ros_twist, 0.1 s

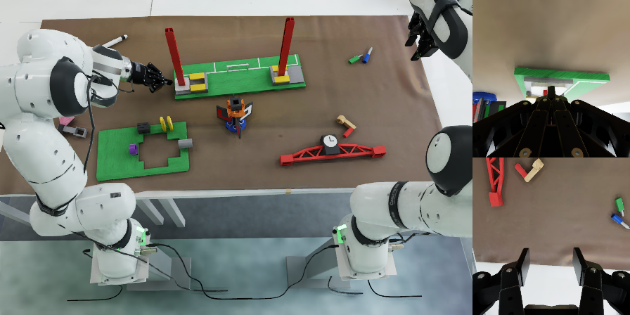R 444 -509 318, 0 0 -100, 100 7 0, 53. L 551 267 49, 18 -74 -64, 97 24 -1, 0. Camera -249 16 1089, 42 0 -91, -2 -100 -1

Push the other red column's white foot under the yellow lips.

right_twist: {linear: {x: 0.000, y: 0.000, z: 0.000}, angular: {x: 0.00, y: 0.00, z: 0.00}}
right_gripper: {position: 0.053}
left_twist: {linear: {x: 0.004, y: -0.029, z: -0.003}, angular: {x: 0.00, y: 0.00, z: 0.00}}
left_gripper: {position: 0.000}
